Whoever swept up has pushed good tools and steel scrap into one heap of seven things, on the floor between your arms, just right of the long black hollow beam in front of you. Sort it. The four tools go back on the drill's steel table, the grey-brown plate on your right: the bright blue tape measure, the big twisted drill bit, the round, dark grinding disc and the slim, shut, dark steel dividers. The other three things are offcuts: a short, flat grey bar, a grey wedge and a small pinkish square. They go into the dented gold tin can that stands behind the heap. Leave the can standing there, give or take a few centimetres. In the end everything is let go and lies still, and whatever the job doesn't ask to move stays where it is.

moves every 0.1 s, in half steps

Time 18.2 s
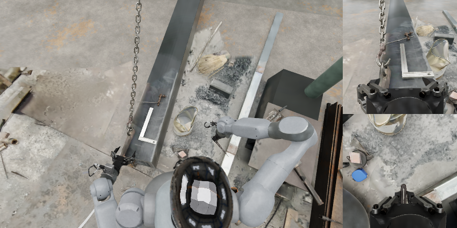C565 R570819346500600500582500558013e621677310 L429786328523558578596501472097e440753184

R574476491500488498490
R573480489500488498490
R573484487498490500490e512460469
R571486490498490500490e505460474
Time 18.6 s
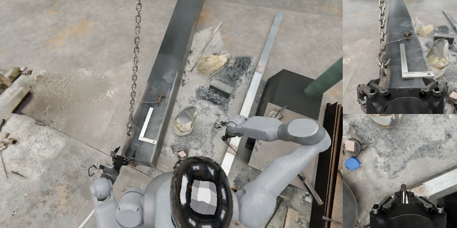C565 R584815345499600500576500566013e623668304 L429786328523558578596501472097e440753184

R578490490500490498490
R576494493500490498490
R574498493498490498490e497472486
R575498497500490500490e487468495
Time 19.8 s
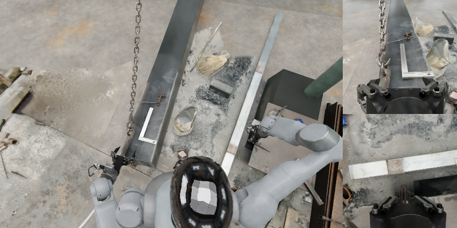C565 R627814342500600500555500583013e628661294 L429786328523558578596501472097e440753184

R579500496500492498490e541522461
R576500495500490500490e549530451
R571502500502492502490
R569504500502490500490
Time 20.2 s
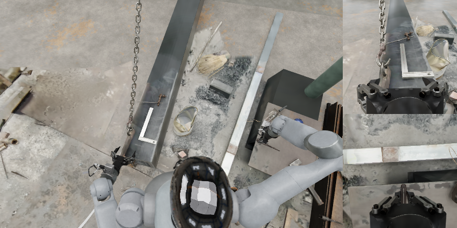C565 R641814342500600500548500588013e634665288 L429786328523558578596501472097e440753184

R547502499e529524470
R536518495500498500490e533538471
R523528502503498504490
R528530498500498500490
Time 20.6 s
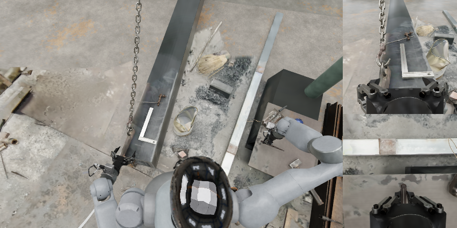C565 R648818341500600500545500589013e638670285 L429786328523558578596501472097e440753184

R518518500
R511516504e516528489
R505518503e518530486
R498520500
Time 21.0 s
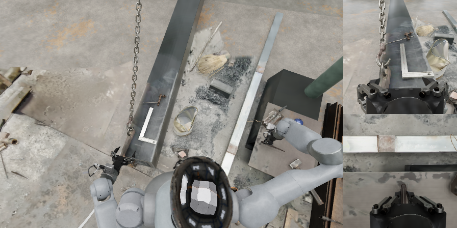C565 R650821341501600500545500590013e640675284 L429786328523558578596501472097e440753184

R502516502
R504512501
R502512502
R500512502
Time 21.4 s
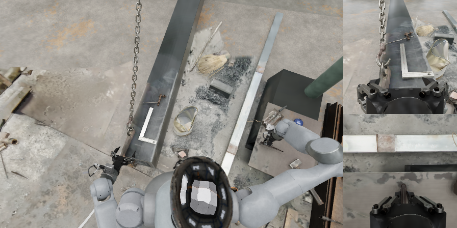C565 R650824341501600500545500589013e640677285 L429786328523558578596501472097e440753184

R502510502
R503508504
R502506502
R500502502e505506495
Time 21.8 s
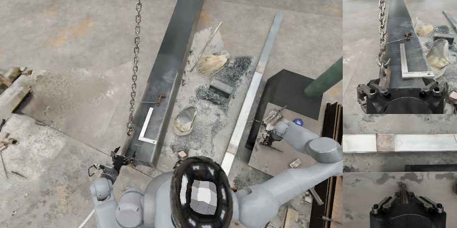C565 R651826341501600500545500589013e640678286 L429786328523558578596501472097e440753184

hold
hold
hold
hold
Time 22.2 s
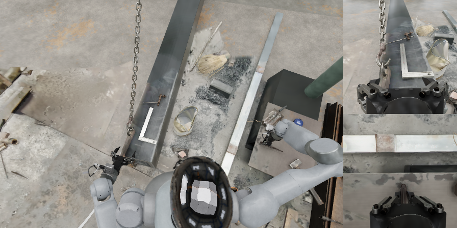C565 R650826341501600500545500589013e641678285 L429786328523558578596501472097e440753184

R502500498500500500517
R502500500500500500517
R500500500500500500514
hold
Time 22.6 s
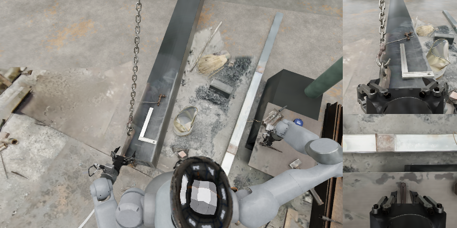C565 R651826341501600500545500589029e641678285 L429786328523558578596501472097e440753184

hold
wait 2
R498462500
R496422501
R474408501500500500540
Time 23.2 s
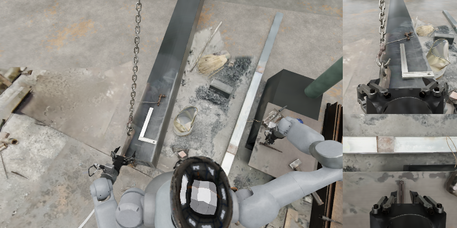C565 R650815342501600500545499589035e641673280 L429786328523558578596501472097e440753184

R449414492498500500540e512466440
R460454492498498502530e512488457
R478488502503498504511
R497502496
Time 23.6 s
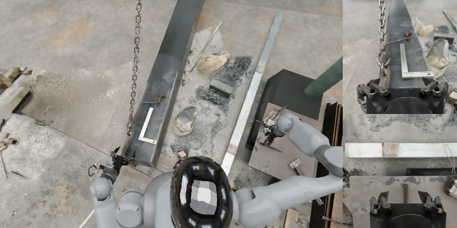C565 R644807341501600500544500590070e643669274 L429786328523558578596501472097e440753184

hold
hold
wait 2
R499500504e497498507
R493498524501492494500e486492529
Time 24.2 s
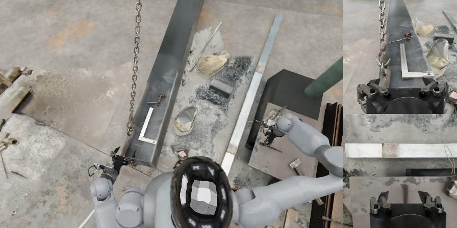C565 R644807341501600500543499590070e641669276 L429786328523558578596501472097e440753184

R479498549499482486500e470486563
R450502577500472480500e450484594
R413518595500462480500e430494620
R360540596499454484500e411510636
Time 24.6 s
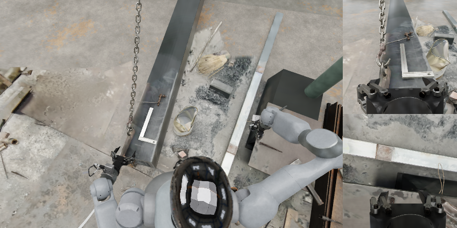C565 R632810356514599501524496597070e631669294 L429786328523558578596501472097e440753184

R307568584498448490500e394534644
R251596558498444498500e378560643
R209618516493442507500e367584631
R309574494495464507500e417558574
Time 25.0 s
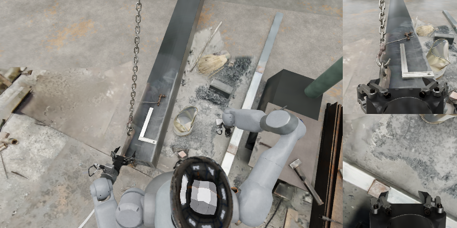C565 R586829364513599504488498599070e609681320 L429786328523558578596501472097e440753184

R302572469494468511500e416564560
R250590436493464518500e394592562
R301568434491470514500e417570545
R320548426493476516500e426562529
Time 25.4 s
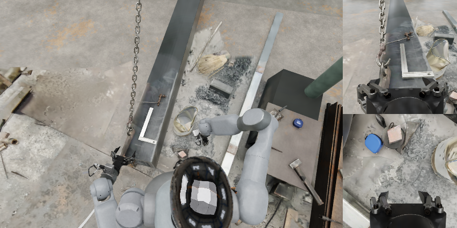C565 R547843354503600502468499595070e593694330 L429786328523558578596501472097e440753184

R305550415493476518500e419574524
R295546382488474521500e416578521
R374520430495486513500e449546508
R450506473499496504500e478518502
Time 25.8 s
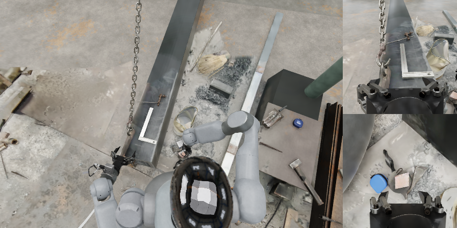C565 R517850338493600497456500590070e581705333 L429786328523558578596501472097e440753184

R487502495
hold
hold
hold
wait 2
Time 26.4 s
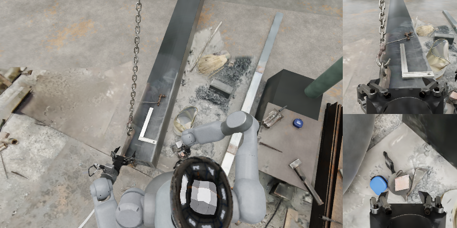C565 R516851337493600497456500590070e580707333 L429786328523558578596501472097e440753184

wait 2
R496528499
R493556495500498500500
R494566491
R498558498
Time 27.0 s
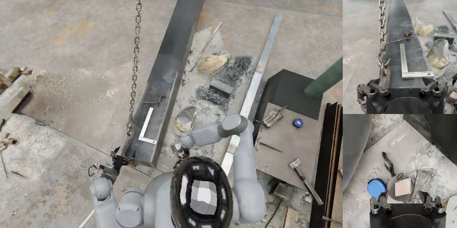C565 R514861336493600496456500590070e577714332 L429786328523558578596501472097e440753184

R498544500
R498536502e502538491
R498530500e506536491
R500524500
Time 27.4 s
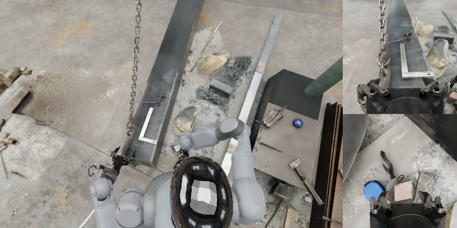C565 R514868336493600497455500590070e576721331 L429786328523558578596501472097e440753184

R501518504
R500514500
R500512498
R500512498e509518492
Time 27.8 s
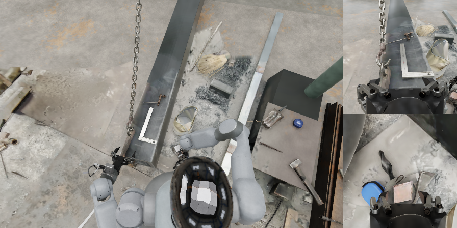C565 R513871336493600497455500590070e575724330 L429786328523558578596501472097e440753184

R500512500e511520492
R502508500
R503506504
R502506502
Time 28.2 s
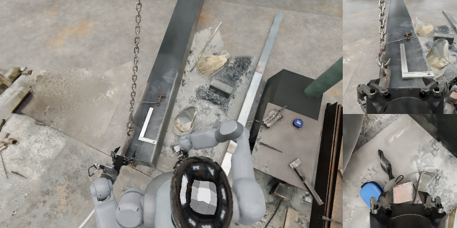C565 R514872336493600497456500590070e576727329 L429786328523558578596501472097e440753184

R502504498
Re507506496
Re507506496
hold
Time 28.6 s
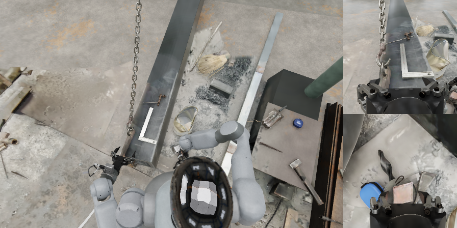C565 R513873336493600497456500590070e577728329 L429786328523558578596501472097e440753184

hold
hold
R502500500500500500460
R500500500500500500460
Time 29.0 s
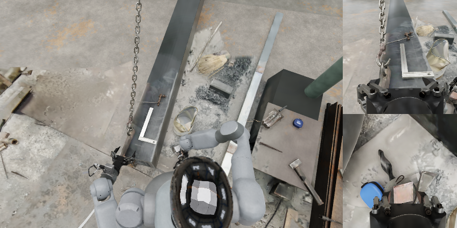C565 R514873336493600497456500590052e577728329 L429786328523558578596501472097e440753184

R500500500500500500460
R498500500500500500460
R498500500500500500460
R498500500500500502460
